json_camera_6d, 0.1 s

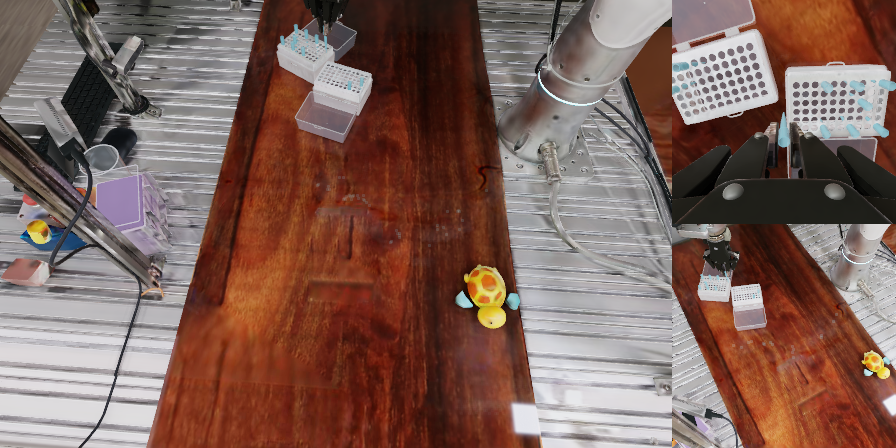R -24 -433 842, 1 46 89, -78 -55 29, 9. Camera 691, 0 -45 -89
{"arm": {"position": [-0.024, -0.433, 0.842], "rotation": [-0.619, 0.701, -0.354, -0.785, -0.546, 0.294], "gripper": 0.009}}

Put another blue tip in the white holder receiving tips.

{"arm": {"position": [-0.053, -0.455, 0.854], "rotation": [-0.675, 0.661, -0.327, -0.738, -0.600, 0.309], "gripper": 0.000}}
